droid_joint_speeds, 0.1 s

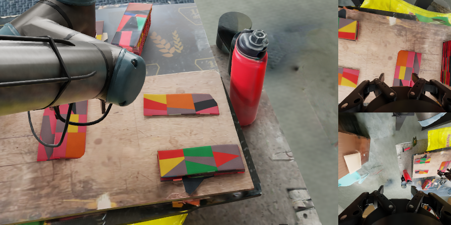R joints 44 -127 110 -95 -69 -41, 375 -368 415, 49 0 -87, 1 100 1, 87. L joints 62 -69 109 -126 -85 -43, 544 186 38, -2 11 -99, -25 96 11, 88. Camera 1 5 716, 63 -1 -78, -1 -100 0

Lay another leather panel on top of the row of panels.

[0.00, 0.00, 0.00, 0.00, 0.00, 0.00, 0.00, -0.25, 0.25, -0.38, 0.04, -0.11, -1.59, 0.00]
